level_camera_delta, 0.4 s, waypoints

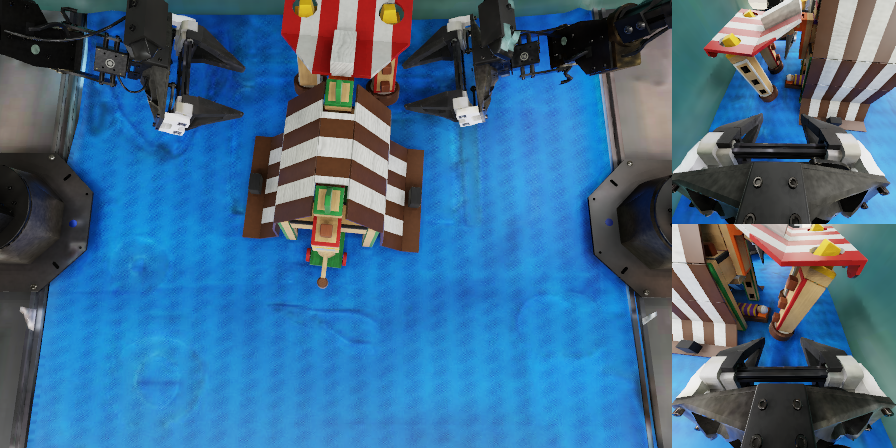R 121 644 351, -91 41 -2, -3 -1 100, 61. L -144 602 321, 87 50 0, 1 0 -100, 62. Camera 678, 0 98 20, 100 0 0

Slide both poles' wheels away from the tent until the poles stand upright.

R502501500500501500501 L534527543499507489501
